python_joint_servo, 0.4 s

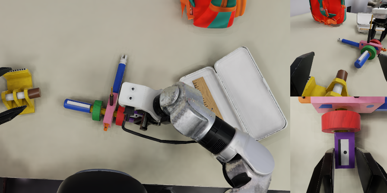R joints -64 -36 44 -6 24 65 51, 271 -15 26, 0 53 -85, 99 -14 -9, 23. L joints -28 51 22 37 -30 3 -92, 291 238 117, 46 -89 -7, -89 -46 3, 81. Camera 60 -42 913, 28 2 -96, 6 -100 0
right.servo_j([-1.113, -0.636, 0.777, -0.111, 0.420, 1.141, 0.888])
right.gripper.move(0.023)
left.servo_j([-0.496, 0.889, 0.388, 0.645, -0.517, 0.045, -1.599])
left.gripper.move(0.081)

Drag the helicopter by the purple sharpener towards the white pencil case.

right.servo_j([-1.153, -0.786, 0.934, -0.018, 0.320, 0.673, 1.200])
right.gripper.move(0.000)
